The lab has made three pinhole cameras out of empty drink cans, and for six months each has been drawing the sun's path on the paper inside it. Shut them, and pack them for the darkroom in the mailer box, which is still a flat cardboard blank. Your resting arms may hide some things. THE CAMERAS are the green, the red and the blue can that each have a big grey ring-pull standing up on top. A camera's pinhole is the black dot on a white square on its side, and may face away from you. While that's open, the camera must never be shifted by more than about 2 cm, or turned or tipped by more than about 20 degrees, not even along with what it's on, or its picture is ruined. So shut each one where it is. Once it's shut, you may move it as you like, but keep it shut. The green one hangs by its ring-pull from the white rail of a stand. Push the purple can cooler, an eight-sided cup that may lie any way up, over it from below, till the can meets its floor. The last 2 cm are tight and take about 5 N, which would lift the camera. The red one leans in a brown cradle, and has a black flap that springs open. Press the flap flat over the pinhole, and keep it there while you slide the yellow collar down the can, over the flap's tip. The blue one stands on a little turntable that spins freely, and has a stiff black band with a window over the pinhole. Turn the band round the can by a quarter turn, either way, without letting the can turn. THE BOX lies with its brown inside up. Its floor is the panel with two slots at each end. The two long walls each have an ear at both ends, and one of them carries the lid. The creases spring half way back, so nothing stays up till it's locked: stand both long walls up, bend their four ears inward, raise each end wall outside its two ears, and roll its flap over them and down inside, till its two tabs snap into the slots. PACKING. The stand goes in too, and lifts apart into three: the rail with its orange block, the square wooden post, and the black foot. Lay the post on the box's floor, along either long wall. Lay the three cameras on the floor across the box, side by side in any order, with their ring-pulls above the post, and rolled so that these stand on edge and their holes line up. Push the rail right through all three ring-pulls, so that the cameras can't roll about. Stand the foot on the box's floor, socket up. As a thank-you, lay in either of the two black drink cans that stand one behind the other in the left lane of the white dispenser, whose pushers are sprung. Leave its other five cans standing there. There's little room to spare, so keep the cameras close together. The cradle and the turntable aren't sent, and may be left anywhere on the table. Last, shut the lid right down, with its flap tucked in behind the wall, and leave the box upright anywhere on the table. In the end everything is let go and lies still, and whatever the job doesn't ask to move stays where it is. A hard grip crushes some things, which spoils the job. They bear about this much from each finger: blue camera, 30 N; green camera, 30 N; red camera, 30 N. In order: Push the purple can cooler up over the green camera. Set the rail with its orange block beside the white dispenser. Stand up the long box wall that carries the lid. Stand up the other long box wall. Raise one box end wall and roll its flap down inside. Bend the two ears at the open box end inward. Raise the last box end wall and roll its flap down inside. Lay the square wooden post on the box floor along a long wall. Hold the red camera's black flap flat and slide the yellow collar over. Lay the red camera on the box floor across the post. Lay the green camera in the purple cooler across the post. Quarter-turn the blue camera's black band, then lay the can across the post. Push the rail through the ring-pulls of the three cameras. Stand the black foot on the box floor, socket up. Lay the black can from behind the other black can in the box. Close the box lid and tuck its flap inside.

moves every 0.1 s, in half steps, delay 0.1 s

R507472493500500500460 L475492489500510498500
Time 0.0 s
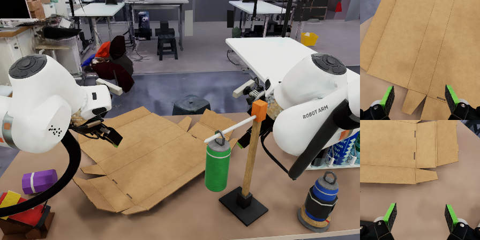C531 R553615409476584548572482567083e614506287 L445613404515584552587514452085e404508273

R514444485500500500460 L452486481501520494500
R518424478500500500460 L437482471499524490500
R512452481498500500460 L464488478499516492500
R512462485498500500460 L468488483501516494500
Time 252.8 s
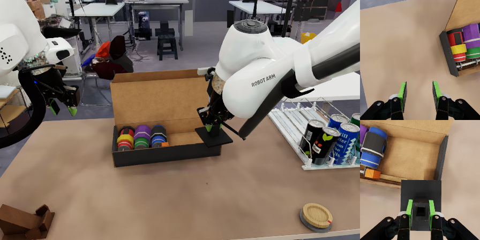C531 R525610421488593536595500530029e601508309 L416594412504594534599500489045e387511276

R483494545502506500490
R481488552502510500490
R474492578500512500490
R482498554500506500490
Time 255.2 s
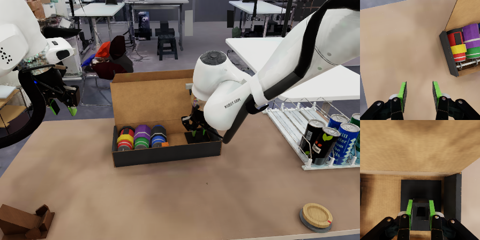C531 R518634444494592538598499518029e592524340 L416594412504594534599500489045e387511276

R499500506
R499500506
R499500506
R499500506
R499500506
R500500504
hold
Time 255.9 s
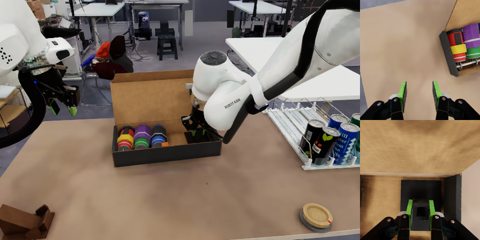C531 R518634444493592538598500518029e592524340 L416594412504594534599500489045e387511276

hold
hold
R500500500500502500521
R500500500500502500521
R500500500500500500521
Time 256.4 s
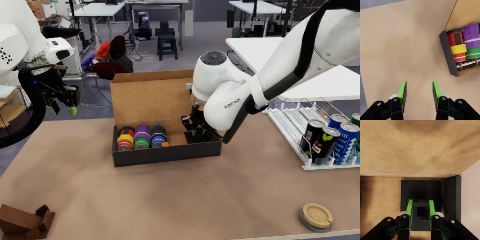C531 R518634445493592538598500517042e592524340 L416594412504594534599500489045e387511276

R500502498498500500513
hold
hold
hold
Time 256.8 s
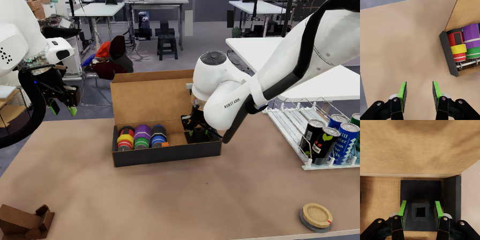C531 R518634444493592538598500517050e592524340 L416594412504594534599500489045e387511276

hold
hold
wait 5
R500476500
R500454500
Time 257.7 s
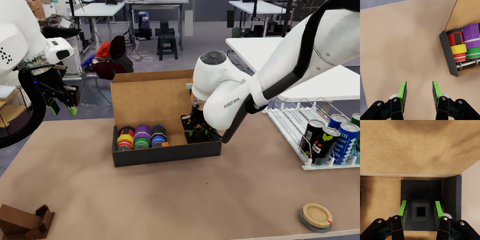C531 R517631445493592538598500517050e592522338 L416594412504594534599500489045e387511276

R503424492
R504414482
R507404475
R509400471
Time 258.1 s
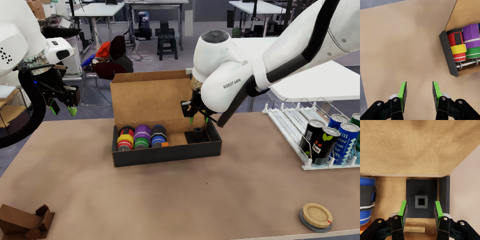C531 R518612441493592538598500517050e595518332 L416594412504594534599500489045e387511276

R506442481
R503488492
R500516504
R499504506
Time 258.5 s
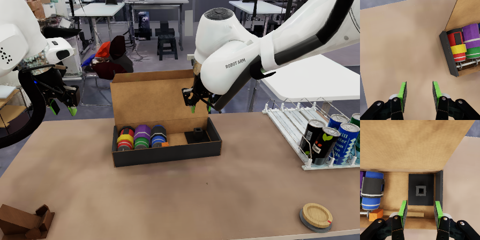C531 R518608439493593537598500517050e596515327 L416594412504594534599500489045e387511276

R500494502
hold
hold
hold
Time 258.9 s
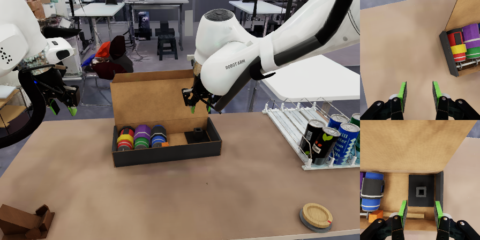C531 R518607440493593537598500517050e596515327 L416594412504594534599500489045e387511276

hold
R526486499492498497518
R555474498483494494518
R569462495475492491515
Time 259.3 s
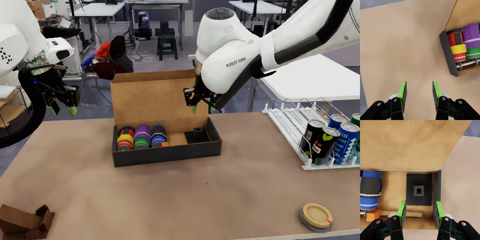C531 R526604439496595530598498520066e597515327 L416594412504594534599500489045e387511276

R541474496482494496500
R533480493484494496500
R549478493481494494500
R567464495477494492500
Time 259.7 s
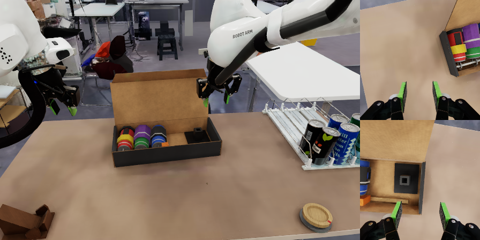C531 R537598438500599517597496524068e599514327 L416594412504594534599500489045e387511276

R540472498484494494500
R535482494482494496500
R549484493479492494500
R568470499475494493500
